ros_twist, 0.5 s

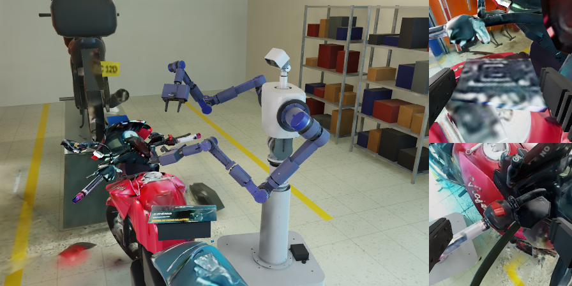R 556 -153 1246, 24 56 -79, 92 -40 -1, 67. L 649 165 1077, 83 -42 -37, -45 -89 0, 56. Base. Head 15 45. Camera 591 1925 1800, -12 -93 -34, -99 13 0

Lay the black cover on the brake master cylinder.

right_twist: {linear: {x: -0.015, y: 0.102, z: -0.018}, angular: {x: -0.05, y: 0.02, z: 0.18}}
right_gripper: {position: 0.078}
left_twist: {linear: {x: -0.106, y: -0.052, z: 0.109}, angular: {x: 0.01, y: -0.01, z: -1.04}}
left_gripper: {position: 0.045}
cmd_vel: {linear: {x: 0.001, y: -0.001}, angular: {z: -0.004}}
head: {pan: 0.00, tilt: 0.00}
